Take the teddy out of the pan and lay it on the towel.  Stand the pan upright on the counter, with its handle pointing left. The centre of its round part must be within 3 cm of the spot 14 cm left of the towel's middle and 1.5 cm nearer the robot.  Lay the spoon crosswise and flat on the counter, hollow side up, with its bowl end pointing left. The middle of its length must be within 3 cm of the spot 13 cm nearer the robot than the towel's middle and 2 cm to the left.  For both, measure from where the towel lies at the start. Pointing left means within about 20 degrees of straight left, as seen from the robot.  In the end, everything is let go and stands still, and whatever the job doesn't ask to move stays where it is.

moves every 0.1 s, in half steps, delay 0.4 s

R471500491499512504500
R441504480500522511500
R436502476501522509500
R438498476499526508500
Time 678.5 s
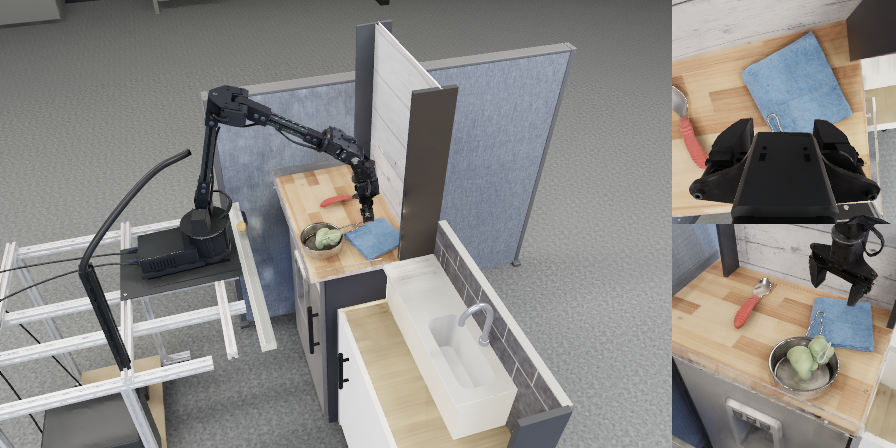C540 R518699501513599510490491599056

R439500475498530510500
R457500479499522508500
R464504482499522508500
R465508485499526508500
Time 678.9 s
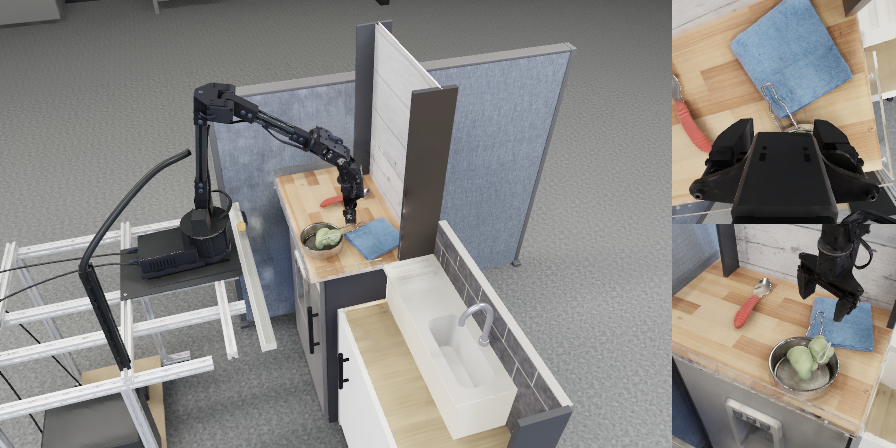C540 R508699499508599508504491600056

R467508485499524508500
R480504490500514504500
R488510491498516506500
R488516491497522507500
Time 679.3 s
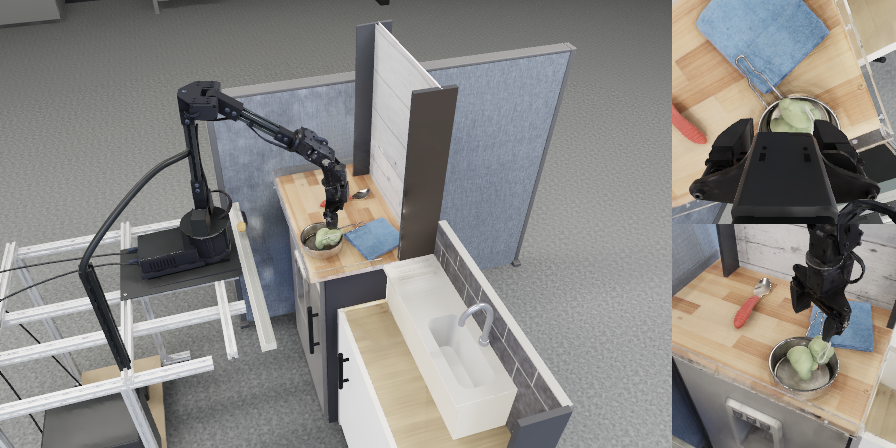C540 R500699496504600505522494597056

R488520493499520508500
R491518496500514506500
R494518498498516506500
R494520498497522507500
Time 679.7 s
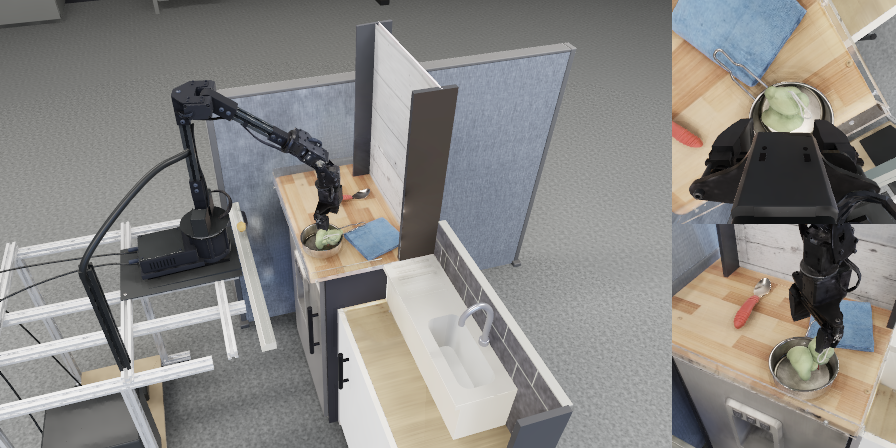C540 R497700494502600503535497594056

R496522499496524509500
R496518499499512508500
R497510501
R497508501
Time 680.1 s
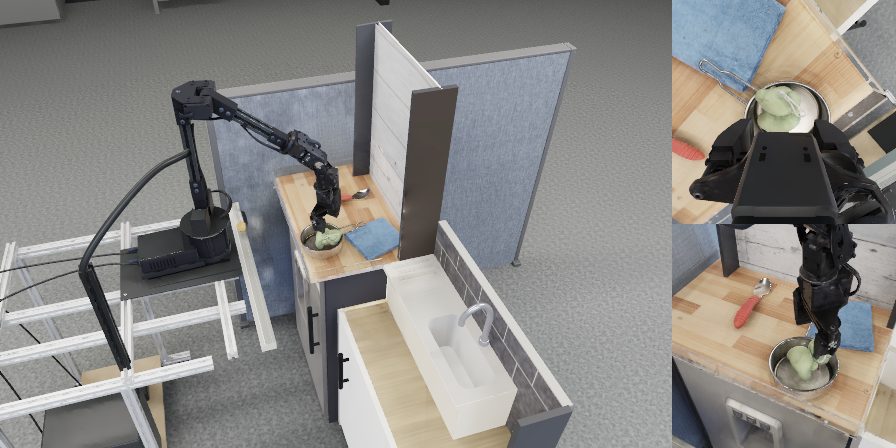C540 R496701493501600501549499587056

R497508501
R497508501
R497508501
R497504501
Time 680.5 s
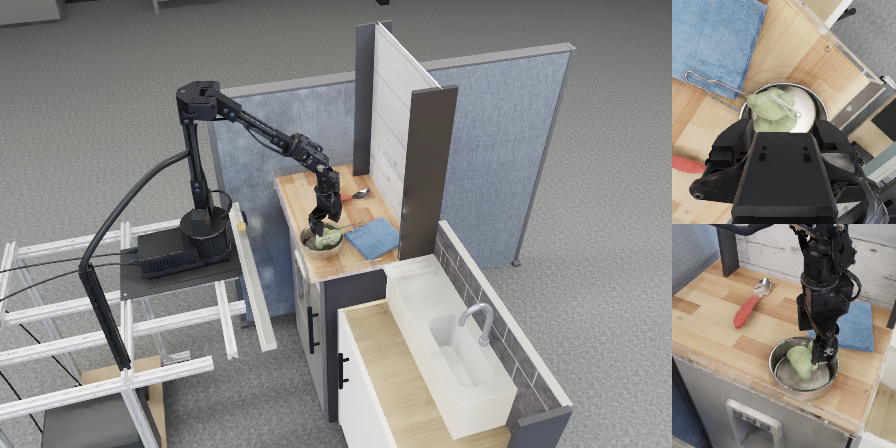C540 R496703492498600499556501583056

hold
hold
R497520501
R499532504
R496536505
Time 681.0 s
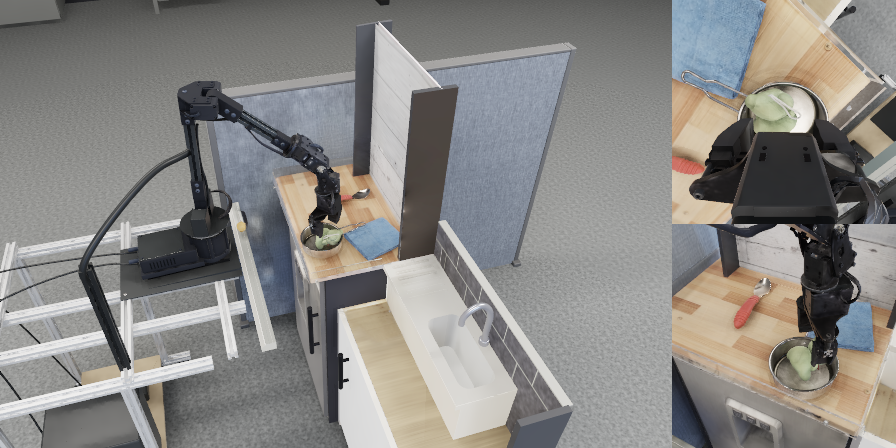C540 R496704492497600499556502583056

R496530505
R496524505
R497518503
R497516503
R497516503
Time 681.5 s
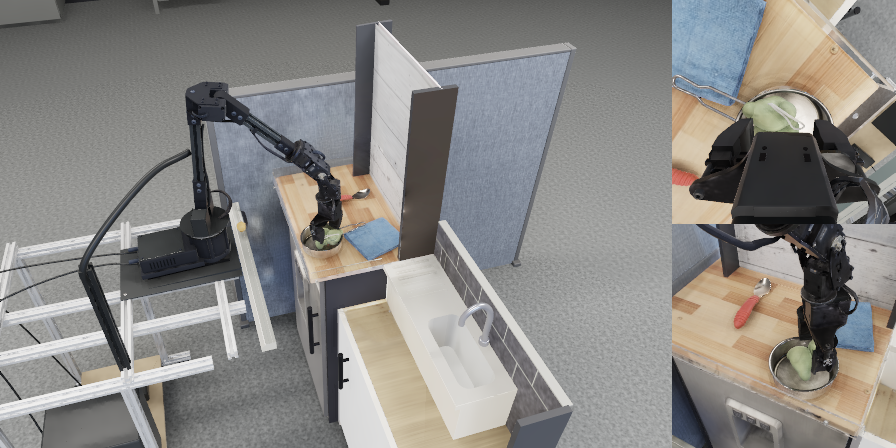C540 R497709492498600499555502583056

R495516502
R497516503
R499510504
R499504502
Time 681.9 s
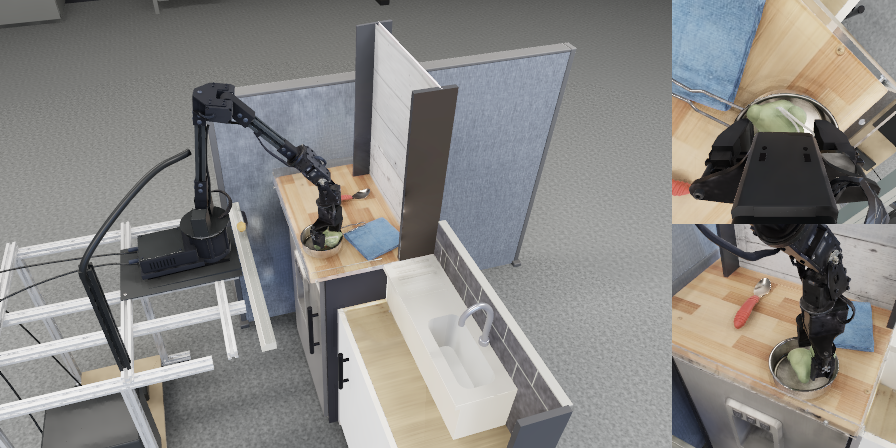C540 R496712492498600498555503583056

R497502501
hold
hold
R499500502500500500460
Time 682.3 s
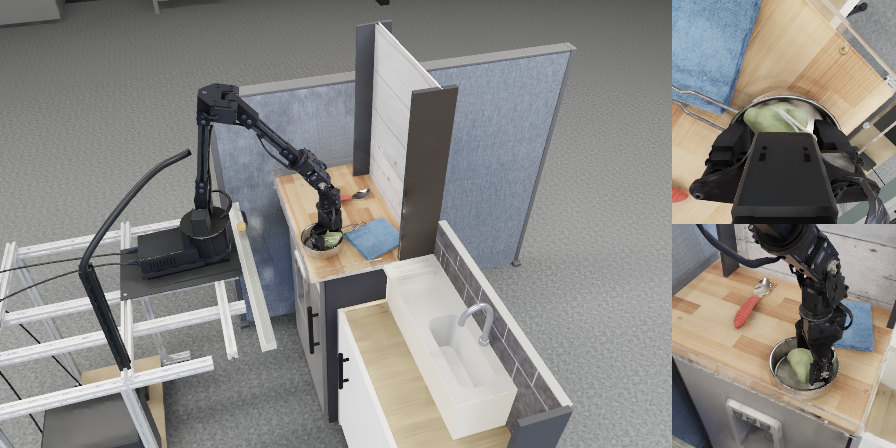C540 R496715492497600498555503583056

R499500502500500500460
R499500502500500500460
R499500502500500500463
R499502502500500500463
R498502499500500500463
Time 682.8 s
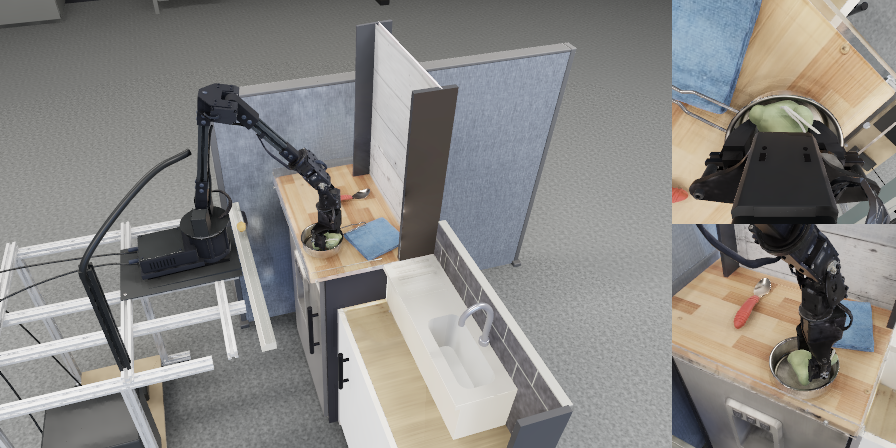C540 R496715492497600499555503583040

R502452501
R506402500
R509422499
R513464501501500492490
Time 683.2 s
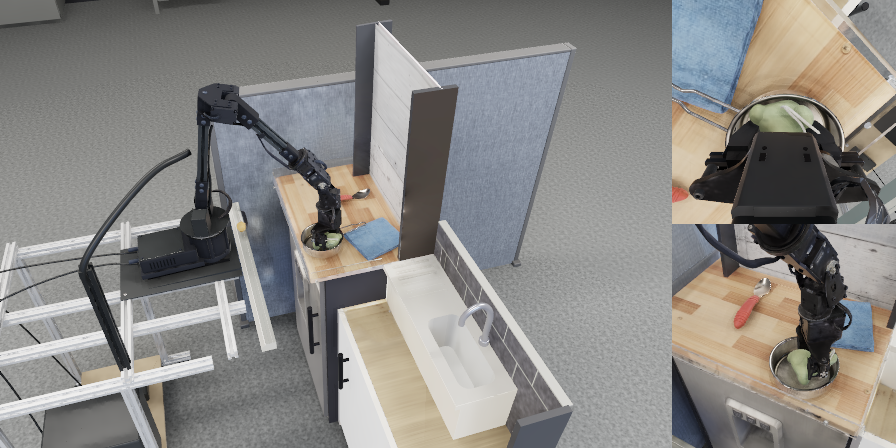C540 R496715492497600498555503584038

R503492499
R501494496
R501494496
R501496498
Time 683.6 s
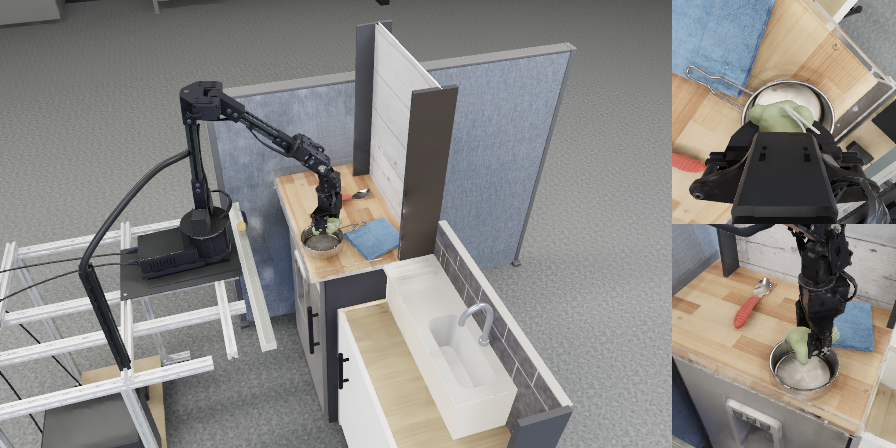C540 R496704493498600500554501584038

hold
hold
hold
hold
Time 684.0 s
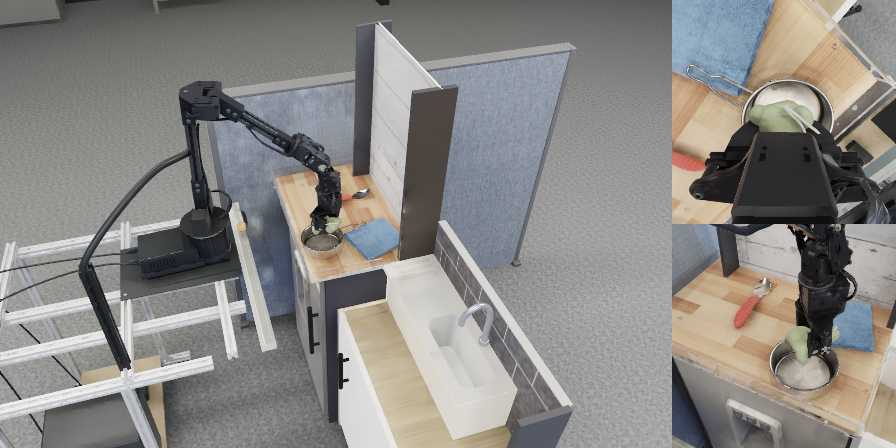C540 R496704493497600500554502584038

R529498503
R562496505
R574500507
R546506503
R548508503
R561506504
R569506505
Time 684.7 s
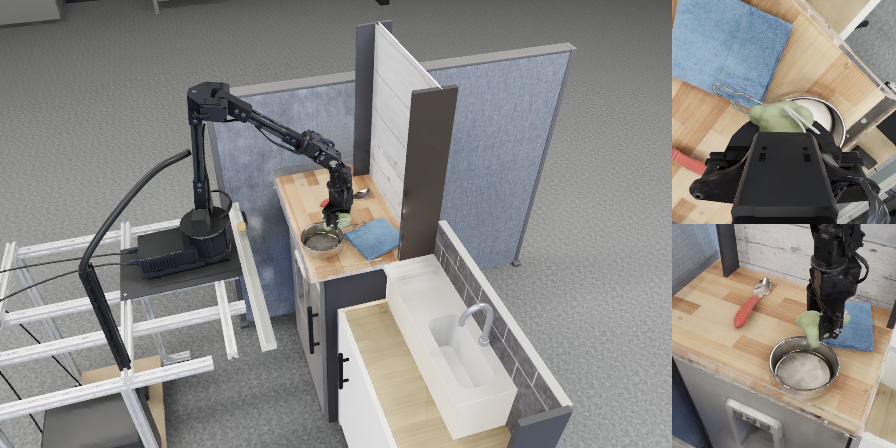C540 R505702494499600500554500584037

R538508502
R530518501
R532526501
R532532501
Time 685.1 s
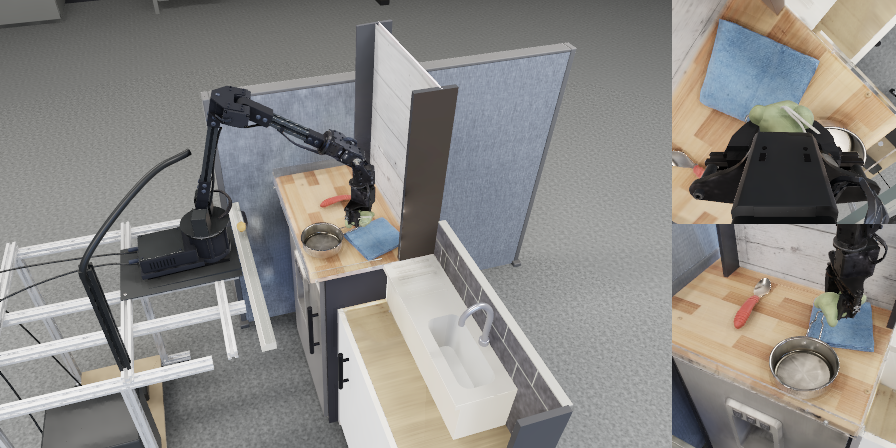C540 R516701496499600501554500584037

R515522499
R503520499
R500524500
R499526497
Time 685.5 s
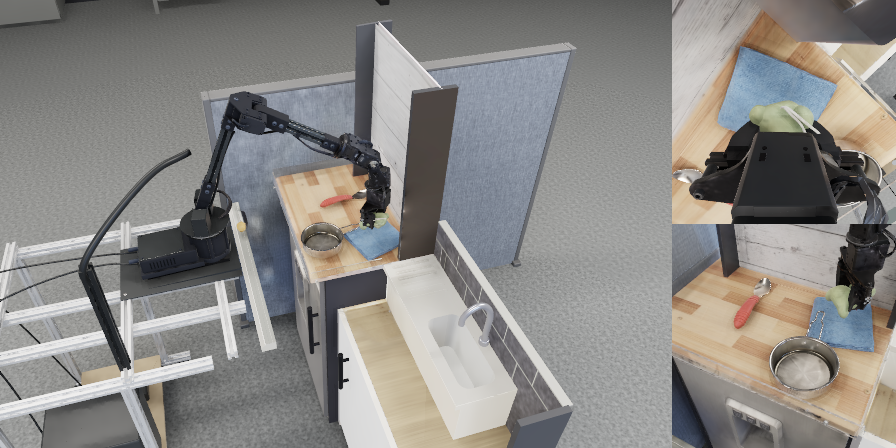C540 R524704496499600501554500584037

R499524497
R501518498
R498518499
R498518499
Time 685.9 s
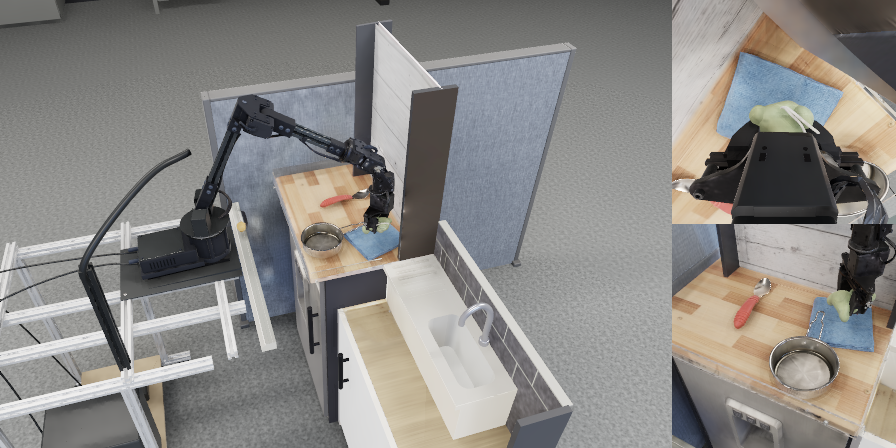C540 R525707496497600501554501584037

R497522497
R499520497
R498512499
R497508501
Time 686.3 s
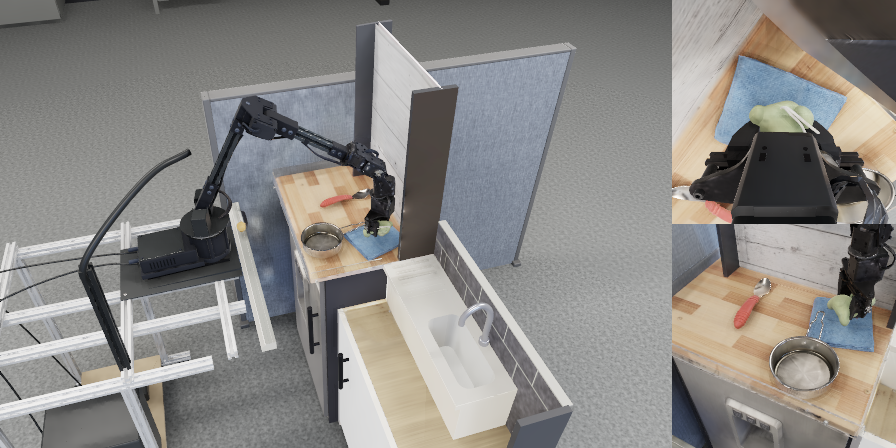C540 R525710496497600501554501584037

R498506499
R498506499
R498506499
R498506499
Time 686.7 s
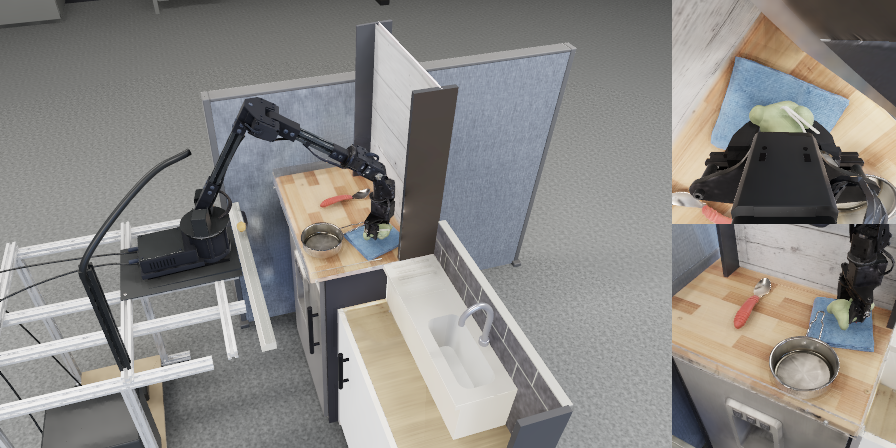C540 R525712496497600500554501584037

R498504499
R498504499
hold
hold
hold
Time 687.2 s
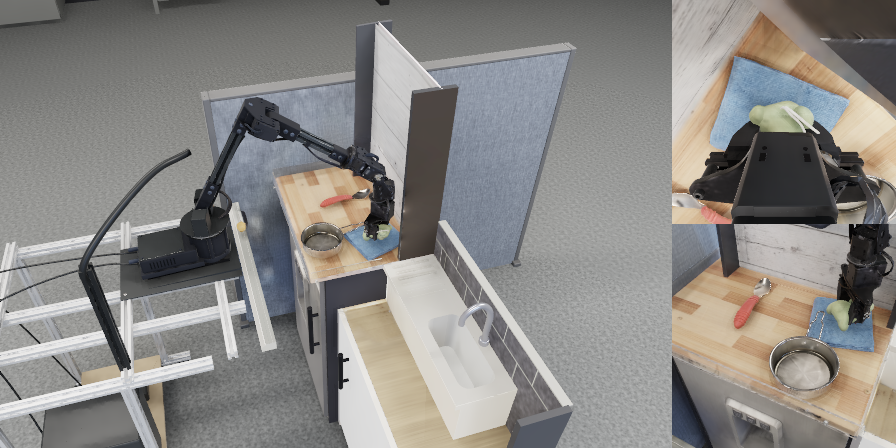C540 R525712496497600500554501584037

hold
hold
R500500500498500499521
R500498500500502500521
R500498500500500500518
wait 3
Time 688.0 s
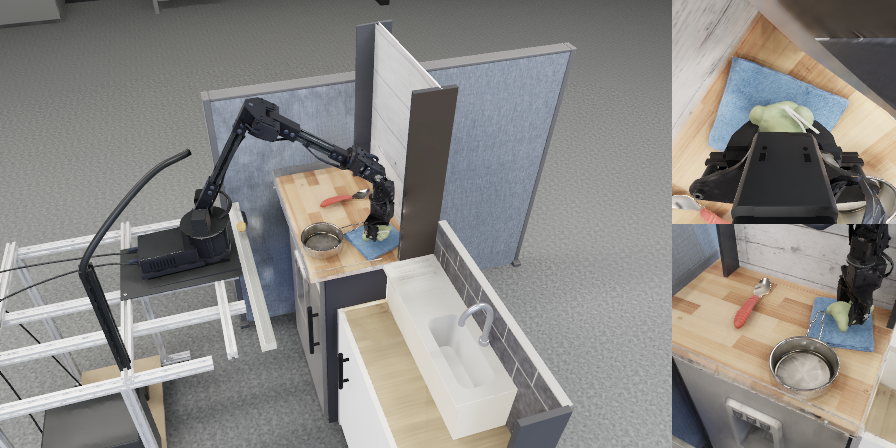C540 R525712496497600500555502584046

hold
hold
R504462501
R506428502
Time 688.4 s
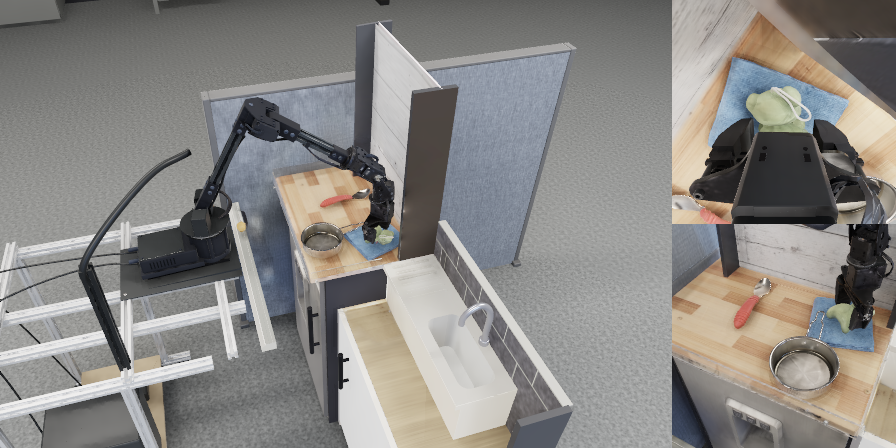C540 R525712496497600500555502584056

R494438526501486498500
R481450550500472494500
R478474545499476497500
R474488552500476500500
R468496556500472500500
R471494553501474498500
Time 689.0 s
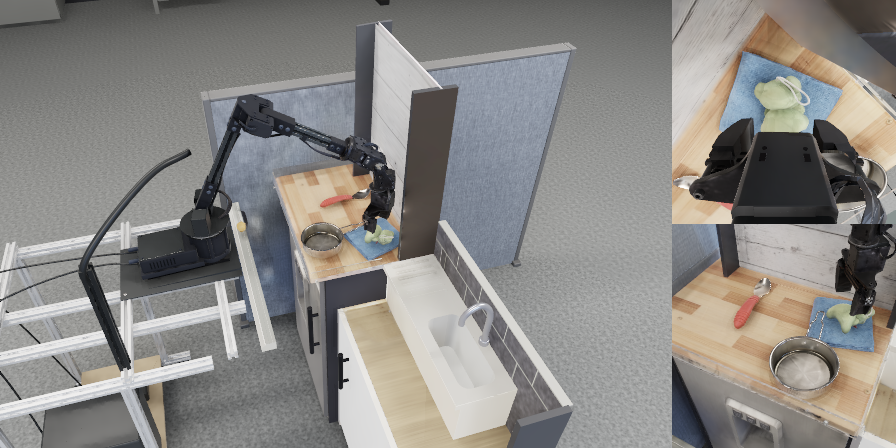C540 R524704498497600500552501585056

R471494560501472498500
R468494563500470500500
R472494556501474498500
R471494560501472498500
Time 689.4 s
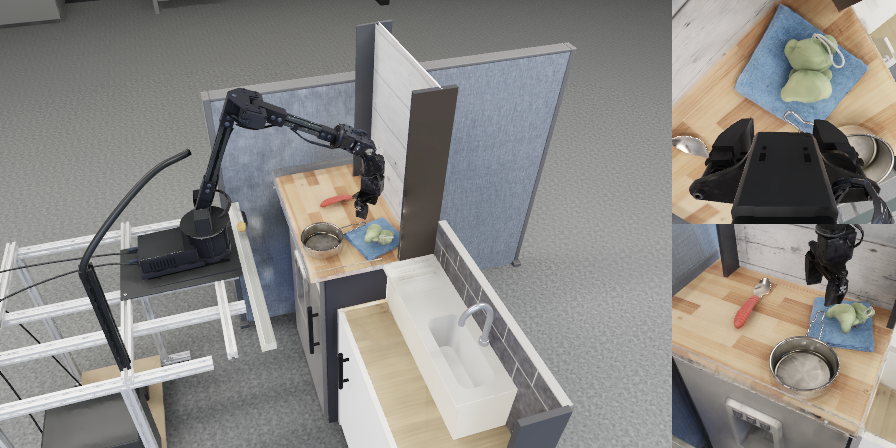C540 R518703508496600499537503593056

R468494563501468498500
R474494550501474498500
R476494546501472496500
R477496543501470496500
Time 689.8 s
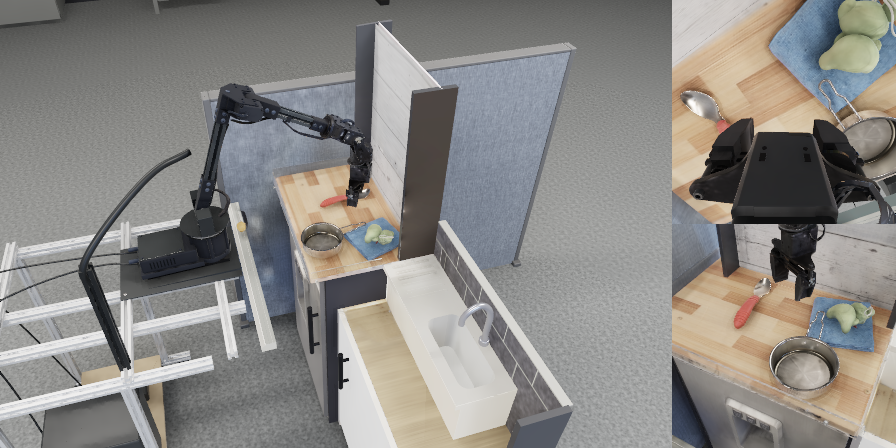C540 R512703519495600498520503598056

R481498533501478498500
R484502530501476498500
R487506527501472498500
R489506524501476498500
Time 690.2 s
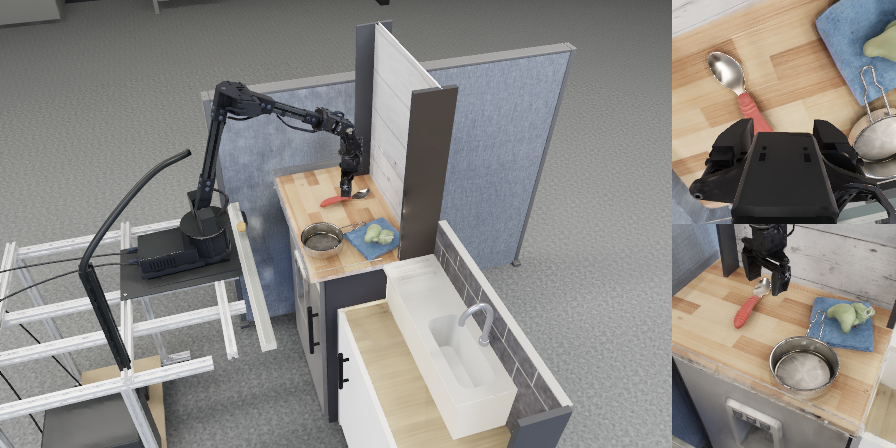C540 R507703528496600497501504600056

R492510516500476500500
R497512507502476501500
R499516504500478500500
R497514503500486500500
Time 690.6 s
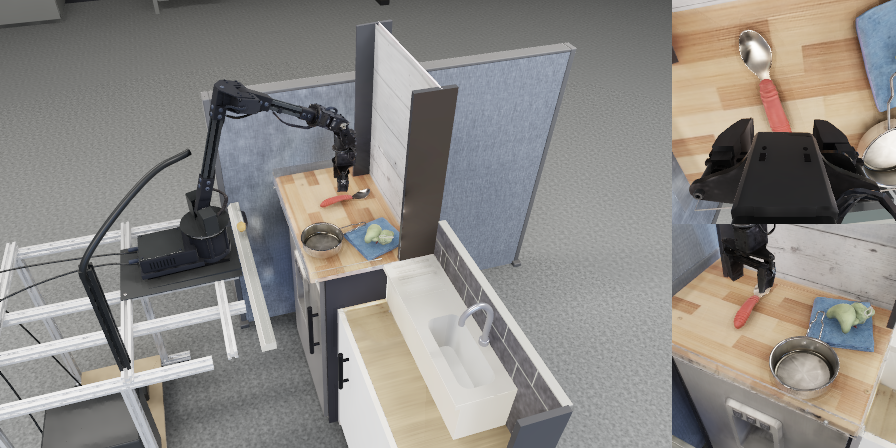C540 R504703533498600496484503599056

R497514503500480500500
R497516501500472500500
R497516503500478500500
R497510503500490500500
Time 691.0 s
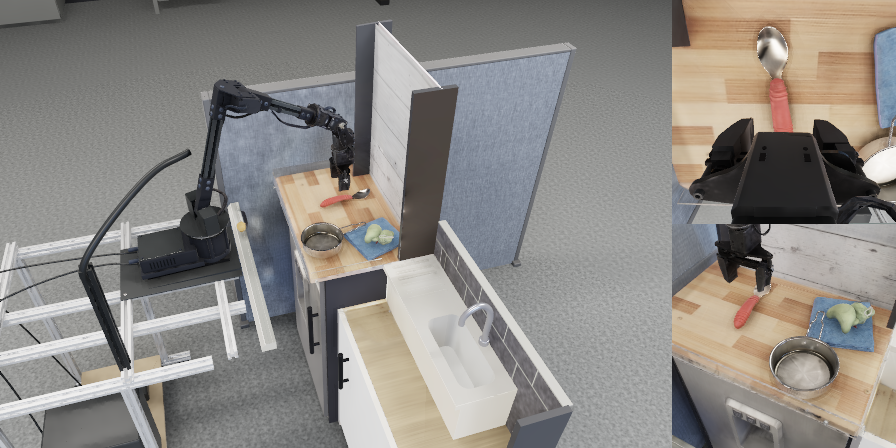C540 R503704535499600496469503595056

R499504504
R497502503
R497502503
R499502504
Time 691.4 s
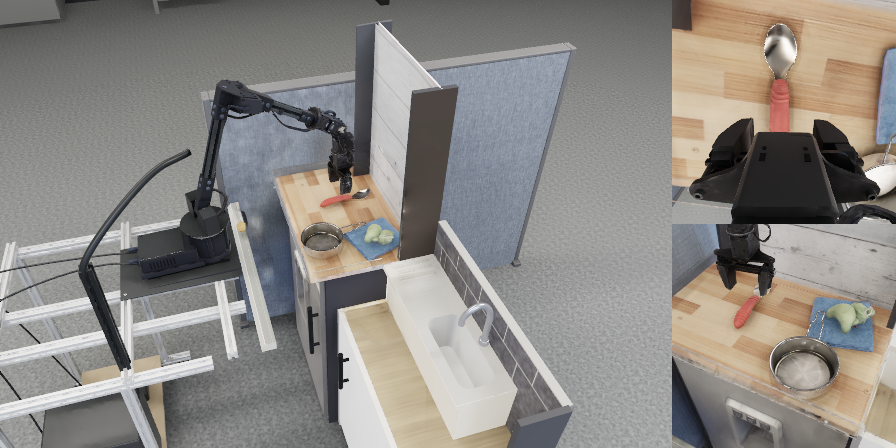C540 R503707534500600496456504590056

hold
hold
hold
R497520501499500502483
R498534499499500502483
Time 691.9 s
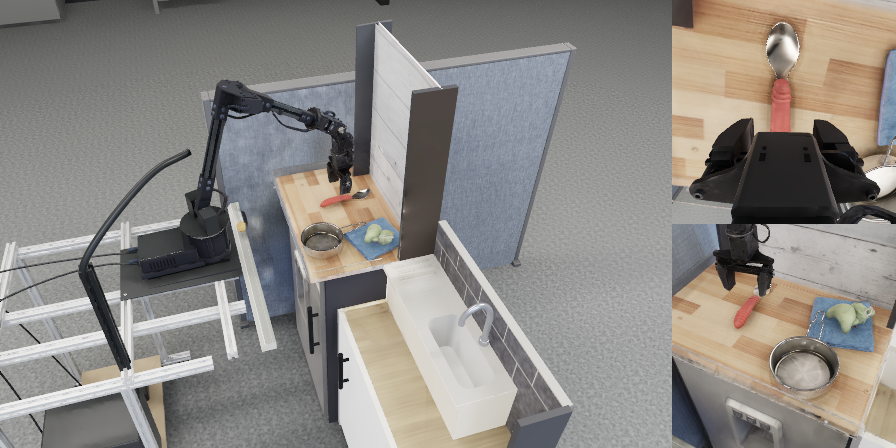C540 R503707535500600496455504589056

R498536499499500502490
R496528499
R496520499
R498516499
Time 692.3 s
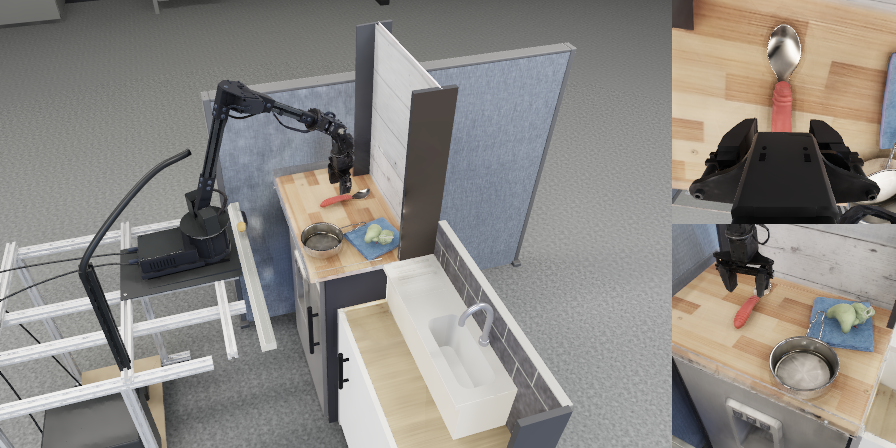C540 R503709535501600496455504589044

R500516500
R500516500
R498516499
R498516499
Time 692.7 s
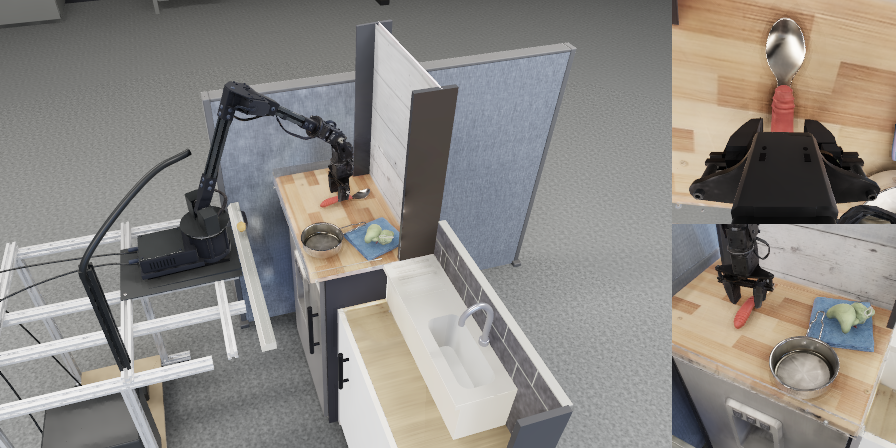C540 R503714535500600496455504589039

R498510499
hold
hold
hold
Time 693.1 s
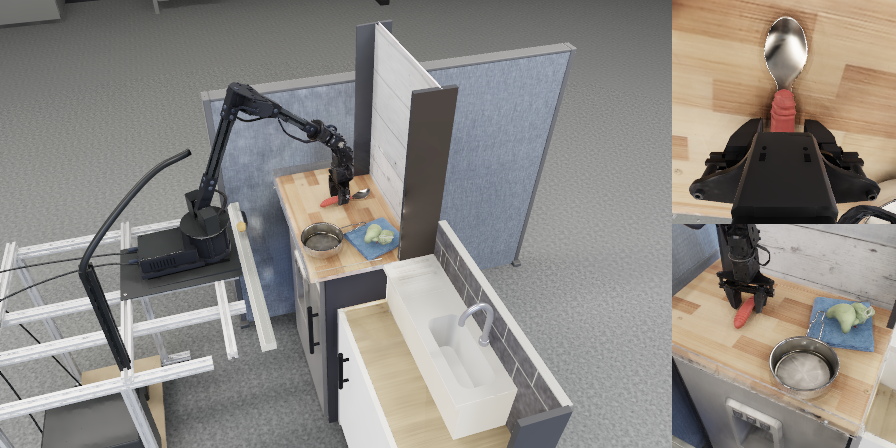C540 R503717535500600496455504589039

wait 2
R500500500500500500461
R500500500500500500461
R500500500502500501476
R501500498500500500479
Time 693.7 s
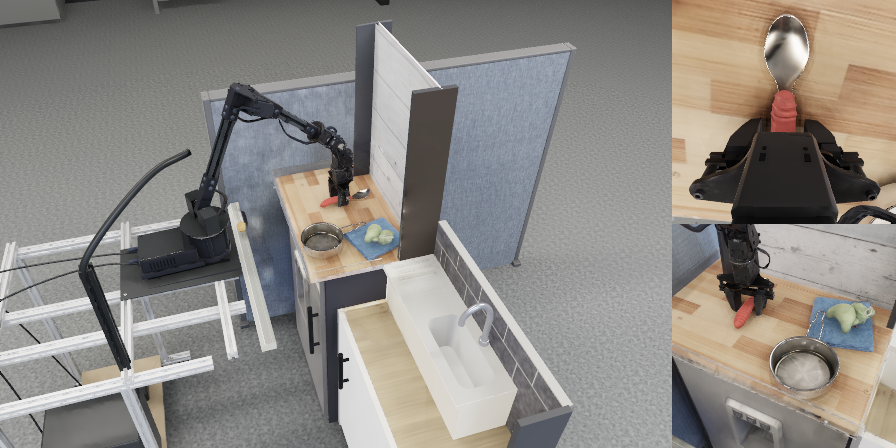C540 R502718535500600496455504589039

R501500498500500500479
R501500498500500500479
R504454500
R506410500
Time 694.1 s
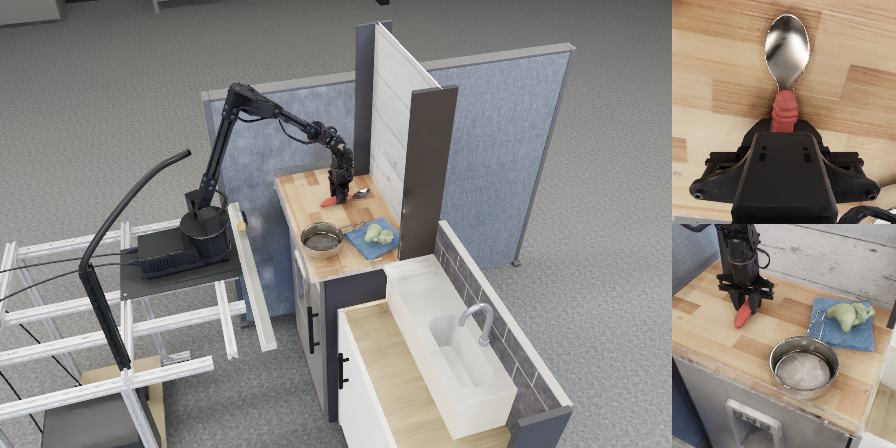C540 R502718535500600496455503589022

R506432500
R513462505505502493490
R503490499
R501496496
R501496496
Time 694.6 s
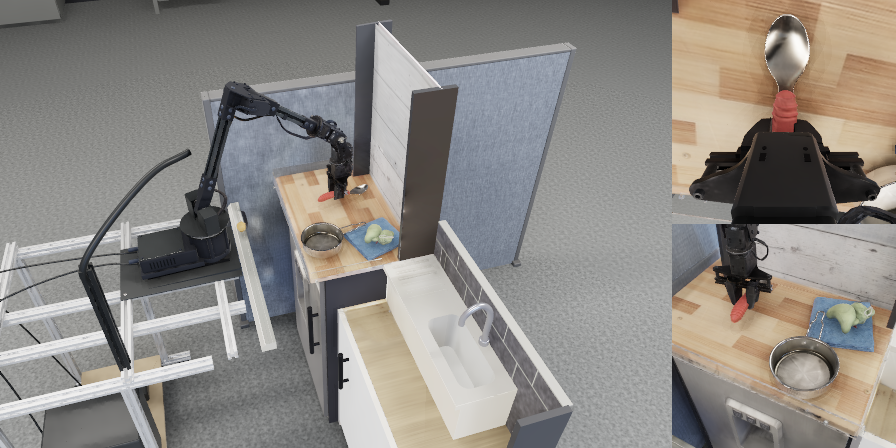C540 R502712535497600496454502589022

R503496499
hold
R472498494498484499490
R449498489500470500490
R438494489501466498490
R438494495501464496490
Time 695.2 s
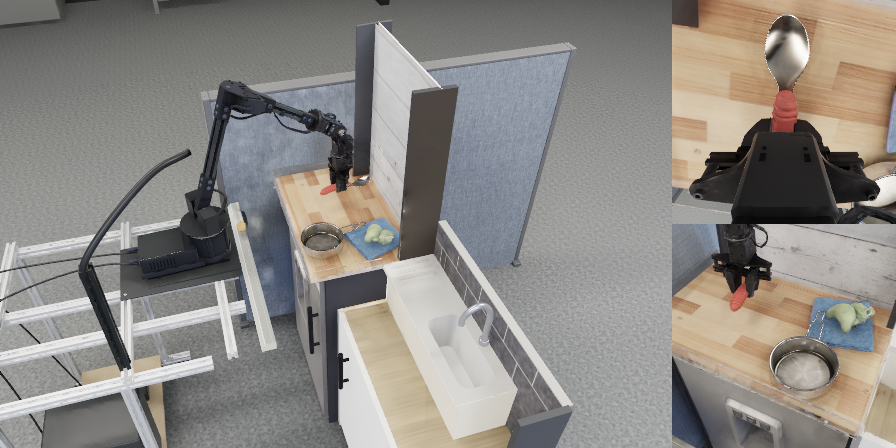C540 R502709536499600497454502589022

R441498497501462498490
R446502496503462499490
R458510497503464499490
R467514498501464496490
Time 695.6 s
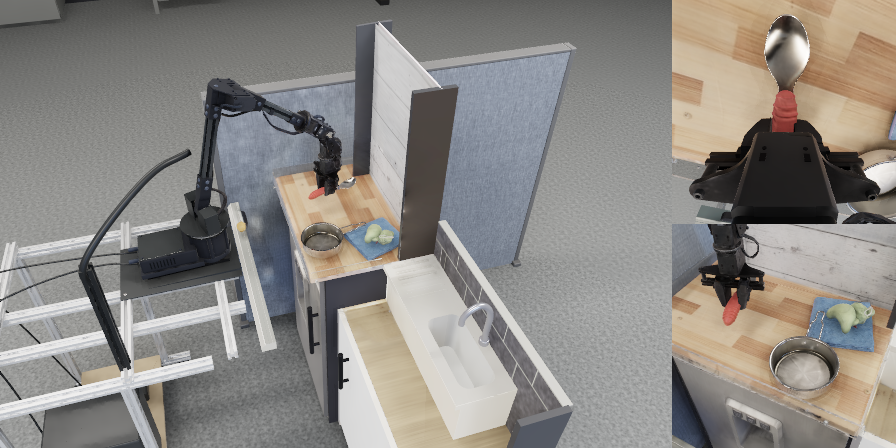C540 R493709533498600495440503580022

R481522499503464499490
R491524501503466499490
R497516501500482500490
R497514501500490500490
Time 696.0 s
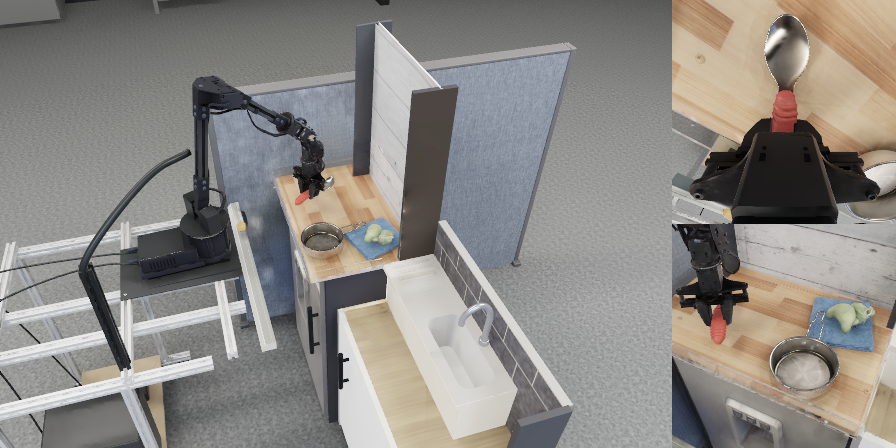C540 R483711531499600494420503560022

R498520499500490500490
R498522499500490500490
R496516500499494502490
R497514501
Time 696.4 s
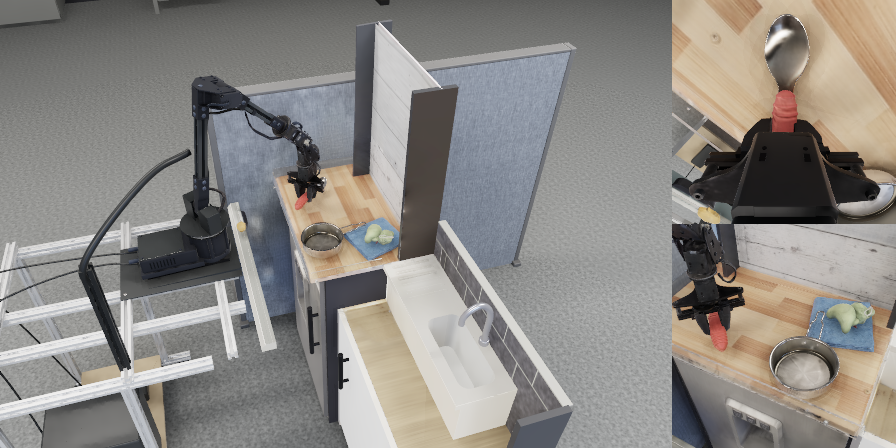C540 R481713531502600496410504544022

R497518501
R497520501
R497514501
R497506501
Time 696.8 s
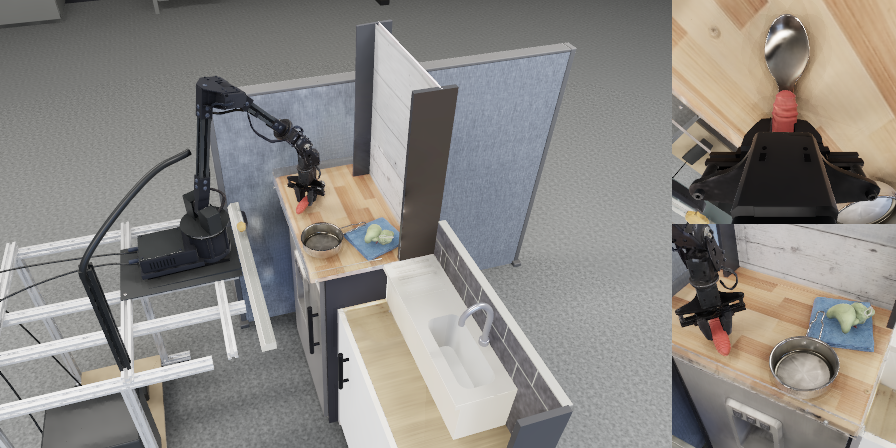C540 R481716530502600496408504539022

R497504501
hold
R497504501
hold
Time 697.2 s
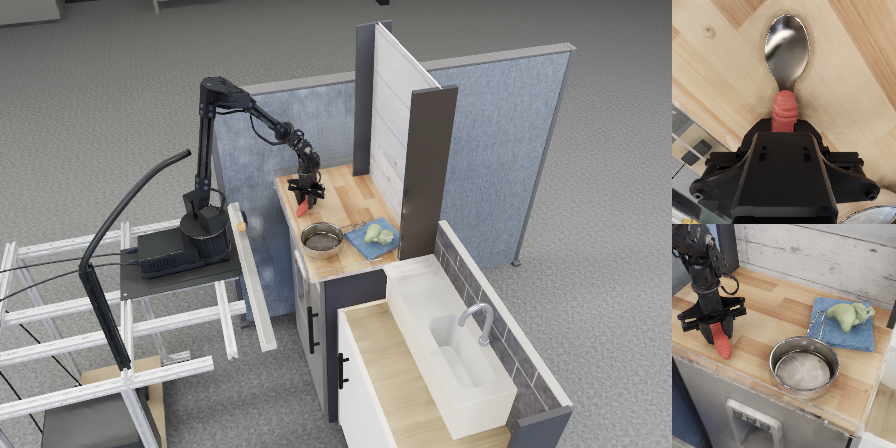C540 R481718530502600496408503539022

R499502502500500500515
R497500501500498500515
R497500501500498500513
hold
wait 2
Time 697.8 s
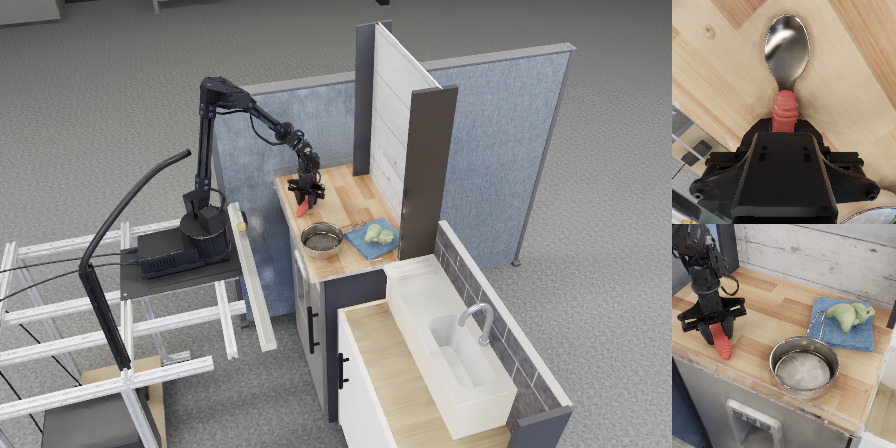C540 R481718530502600496408503539028

R504468501
R506436502
R512426475501516498500
R519426450504534495500
R519454428501538498500
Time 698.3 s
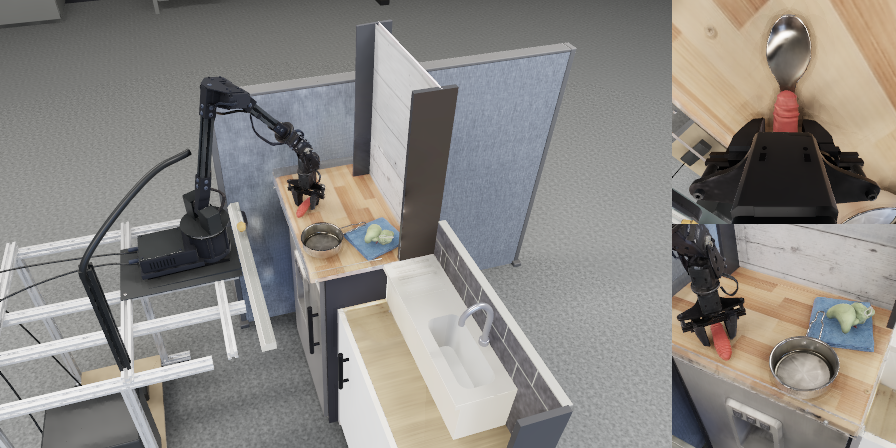C540 R481718530502600496408503539036

R522480421501536498500
R515496427498530499500
R514496437498530499500
R512496447498530499500
